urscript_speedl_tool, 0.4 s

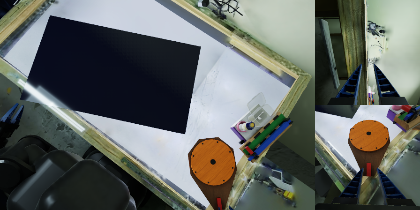R 302 864 -249, -7 78 62, 99 0 11, 39. L -600 925 178, 44 1 90, 0 -100 1, 34. Camera 927, 4 98 20, 100 -4 0

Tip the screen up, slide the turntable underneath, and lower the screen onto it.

speedl(in_tool([-0.053, -0.003, 0.070, 0.00, 0.01, 0.00]), a=5) # right
rq_move(154) # right
speedl(in_tool([0.004, 0.000, 0.080, -0.01, -0.19, 0.01]), a=5) # left
rq_move(167) # left
